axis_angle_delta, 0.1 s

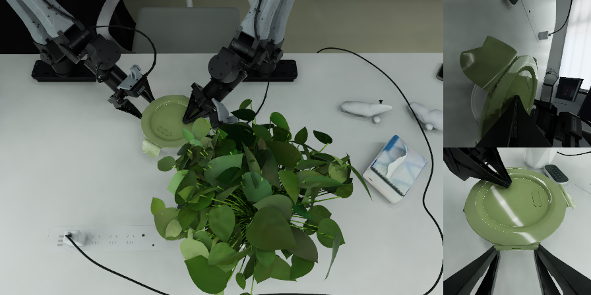R 173 -35 61, 42 65 -64, 85 -53 0, 53. L 221 82 82, 45 -71 -54, 23 -50 84, 0. Camera 692 165 834, -46 1 -89, 1 100 1

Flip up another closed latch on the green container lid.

right position: -1.3 -1.9 -1.5; rotation: -0.84 0.55 0.04 13.0; gripper: 4.0
left position: -1.3 1.1 -2.4; rotation: 0.66 0.75 0.06 6.2
